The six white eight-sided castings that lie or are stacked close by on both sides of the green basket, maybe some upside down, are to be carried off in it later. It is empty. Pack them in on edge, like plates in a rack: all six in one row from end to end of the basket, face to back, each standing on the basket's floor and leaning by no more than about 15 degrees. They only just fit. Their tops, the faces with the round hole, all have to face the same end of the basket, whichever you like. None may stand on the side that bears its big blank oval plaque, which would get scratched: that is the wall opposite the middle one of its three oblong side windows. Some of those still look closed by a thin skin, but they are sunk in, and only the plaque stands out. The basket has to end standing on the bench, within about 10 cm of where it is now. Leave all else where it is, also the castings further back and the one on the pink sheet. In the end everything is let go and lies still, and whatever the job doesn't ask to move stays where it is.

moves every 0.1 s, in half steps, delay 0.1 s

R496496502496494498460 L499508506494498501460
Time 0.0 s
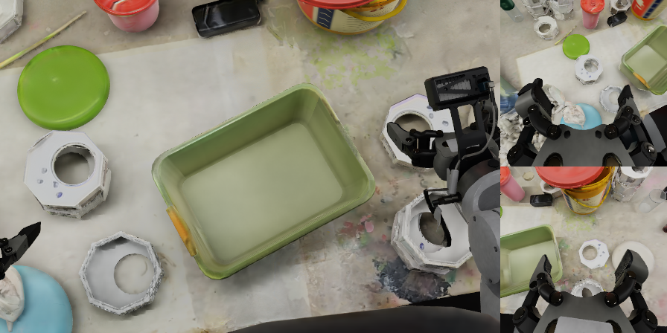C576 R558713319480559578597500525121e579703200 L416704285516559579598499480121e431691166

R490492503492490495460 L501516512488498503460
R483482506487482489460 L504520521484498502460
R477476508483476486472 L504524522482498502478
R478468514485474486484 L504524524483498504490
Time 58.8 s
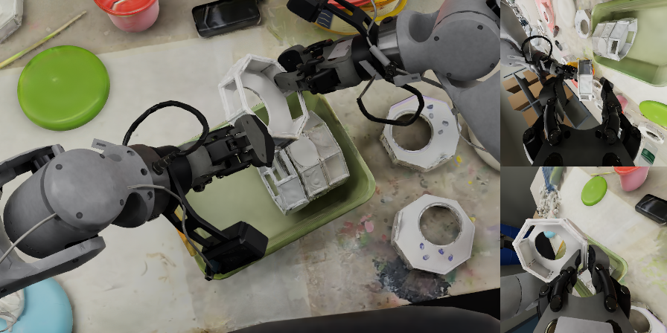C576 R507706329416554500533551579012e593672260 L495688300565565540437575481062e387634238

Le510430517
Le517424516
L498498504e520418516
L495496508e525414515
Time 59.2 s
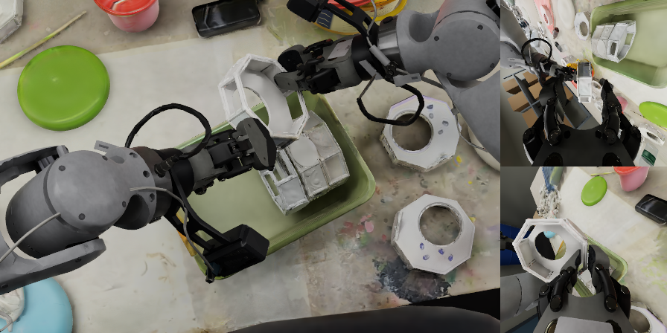C576 R507706329416554500533551579012e593672260 L496689299565565539436575482062e389621241

L491498509e531410513
L489498509e537406512
L485498511e541406508
L485498511
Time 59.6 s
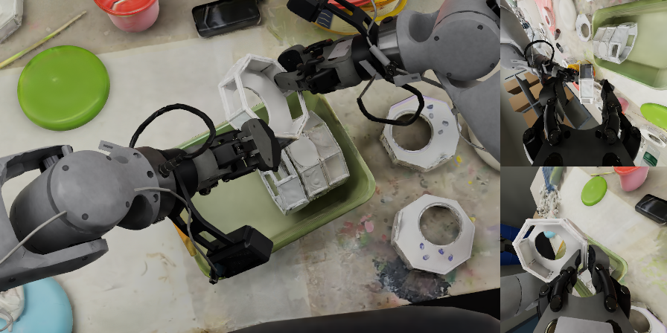C576 R507706329416554500533551579012e593672260 L496689299566565538436575482062e393611243

L485498511
L491498507
L495498506
L496500504
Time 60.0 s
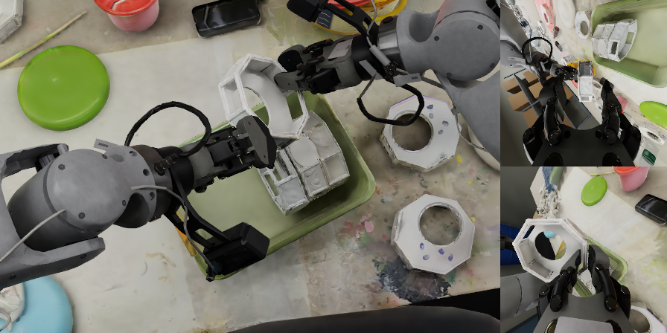C576 R507706329416554500533551579012e593672260 L495689299565565540436575481062e396605243

hold
hold
hold
hold
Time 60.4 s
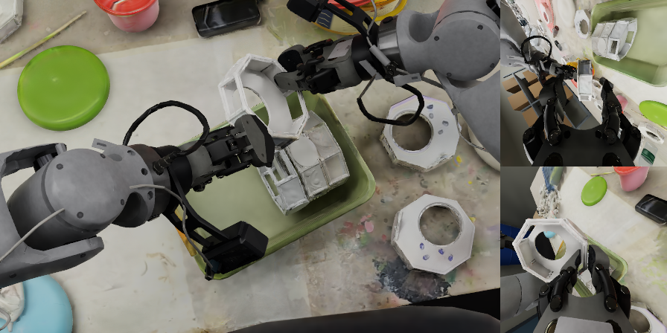C576 R507706329416554500533551579012e593672260 L495689300565565540436575481062e397604243

hold
hold
L505506511
L510514523
L513520531
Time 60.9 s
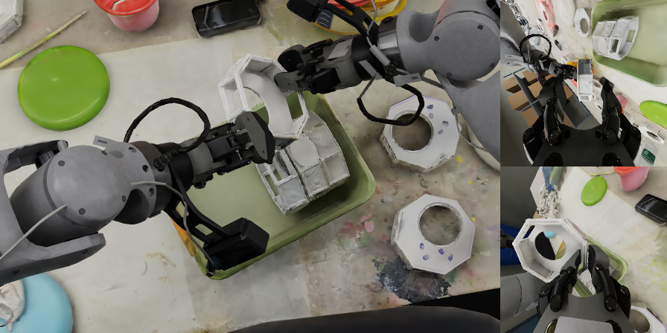C576 R507706329416554500533551579012e593672260 L495690302564565540436575481062e398604245

L515524534
L513522531
L513520527
L509510515500502502460
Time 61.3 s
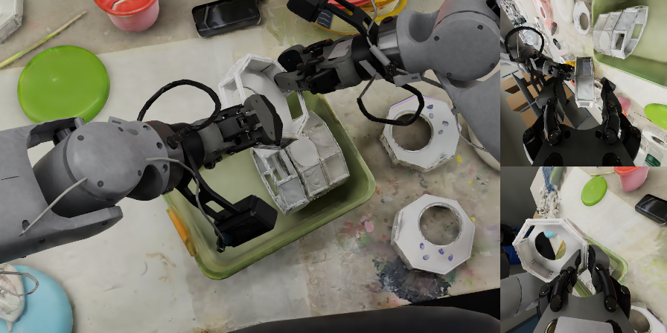C576 R507706329416554500533551579012e593672260 L497694308564565540436575481062e402606249

L504504502500502502460
L502500500500500500460
L502500500500500498463
L502498500500500500463
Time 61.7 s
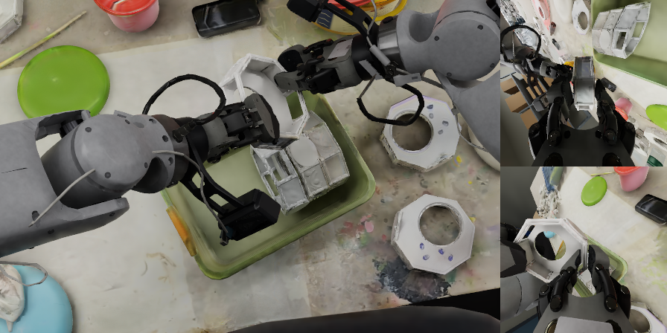C576 R507706329416554500533551579012e593672260 L498695309564566540436574481038e404607251

L500498500500500500463
R500500498500500500519
R500500498500500500519
R500500500500500500515
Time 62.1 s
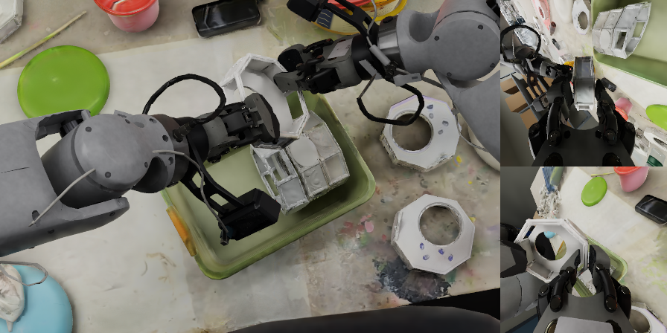C576 R506706328416554500532551580027e593672260 L498695309564566540436574481038e403607251

R502504500
hold
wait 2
R516484506
R531466509
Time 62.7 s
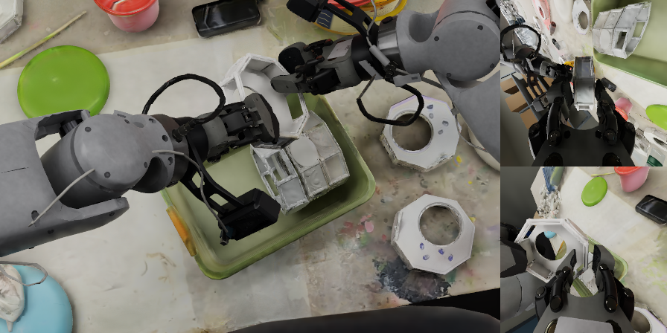C576 R508705328416554499533552579030e595671259 L498695309564566540436574481038e403608251

R548468503501504494506 L502500500470470481490
R557484490501506490506 L500500500439438464490
R557506476501506488500 L498502502430426459490
R553520469501508486500 L500500502430426459490
